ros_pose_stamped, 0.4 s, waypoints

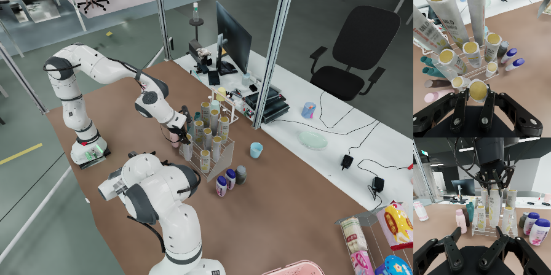R 238 45 231, 95 21 -23, 21 -98 0, 88. L 387 9 297, 38 -16 -91, -37 -93 1, 43. Camera -54 -692 1262, 42 51 -76, 78 -63 0
right_pose: {position: {x: 0.2375, y: 0.0449, z: 0.2306}, orientation: {x: -0.780, y: -0.084, z: -0.616, w: 0.065}}
right_gripper: {position: 0.0880}
left_pose: {position: {x: 0.3872, y: 0.0087, z: 0.2969}, orientation: {x: 0.961, y: -0.183, z: 0.204, w: 0.043}}
left_gripper: {position: 0.0429}

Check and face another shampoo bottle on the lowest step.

right_pose: {position: {x: 0.2376, y: 0.0449, z: 0.2307}, orientation: {x: -0.780, y: -0.084, z: -0.616, w: 0.065}}
right_gripper: {position: 0.0876}
left_pose: {position: {x: 0.4217, y: 0.0078, z: 0.2731}, orientation: {x: 0.977, y: 0.042, z: 0.210, w: -0.009}}
left_gripper: {position: 0.0039}
